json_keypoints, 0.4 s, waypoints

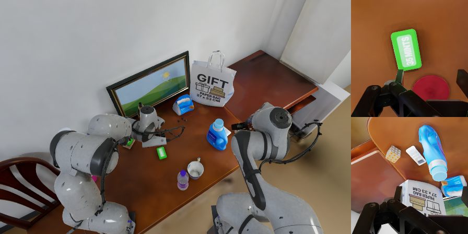R 345 -358 396, 46 0 -89, -2 100 -2, 89. L 431 107 87, -8 0 -100, -9 100 1, 81. Camera -151 -28 1222, 57 0 -82, -4 -100 -3
{"right": {"points": [290.2, -357.8, 502.8, 346.1, -412.7, 396.9, 343.8, -303.9, 395.2]}, "left": {"points": [439.7, 107.0, 206.6, 425.8, 157.1, 87.4, 435.3, 57.1, 86.5]}}

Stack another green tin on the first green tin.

{"left": {"points": [411.7, 70.3, 192.8, 397.1, 118.2, 72.9, 426.2, 22.8, 72.6]}}
